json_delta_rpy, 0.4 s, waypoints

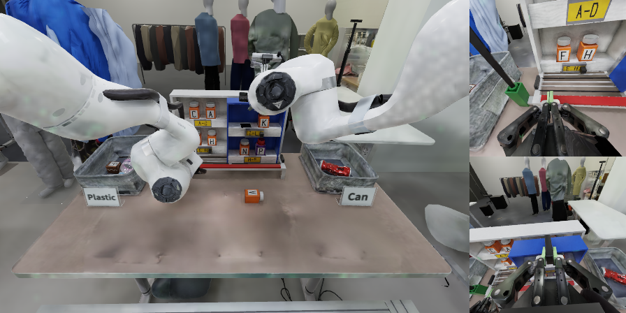R 632 -82 342, 94 -5 -34, -5 -100 0, 18. L 613 196 79, 90 11 -42, 12 -99 0, 0. Camera -58 15 561, 83 -3 -55, -2 -100 2

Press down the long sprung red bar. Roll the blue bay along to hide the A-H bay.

{"right": {"position": {"x": -1.0, "y": 55.2, "z": 1.0}, "rotation": {"roll": 0.1, "pitch": 0.0, "yaw": -0.2}, "grip": 0.00}, "left": {"position": {"x": -1.6, "y": 0.0, "z": -1.1}, "rotation": {"roll": -0.1, "pitch": 0.3, "yaw": 0.0}}}
